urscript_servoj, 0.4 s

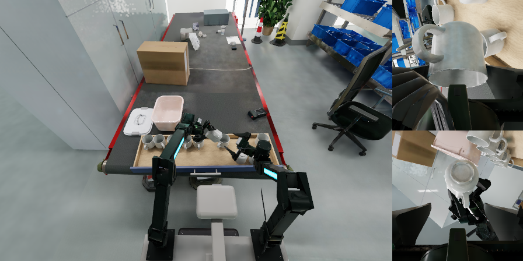R joints -1 102 49 46 -52 -28, 450 -118 241, 63 77 -8, -74 56 -38, 88. L joints -14 131 118 -35 45 -45, 525 -13 222, 28 -80 -53, -7 54 -84, 74. Camera -66 53 959, 64 3 -77, 1 -100 -3
servoj([-0.0217, 1.7873, 0.8598, 0.8015, -0.9065, -0.4921]) # right
rq_move(1) # right
servoj([-0.2393, 2.2895, 2.0533, -0.6091, 0.7801, -0.7799]) # left
rq_move(42) # left

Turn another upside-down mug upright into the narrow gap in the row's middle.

servoj([0.0510, 1.6138, 0.9117, 0.2154, -0.4089, -0.2615]) # right
servoj([-0.3166, 2.3810, 2.2480, -0.7174, 0.4526, -0.2585]) # left
rq_move(160) # left
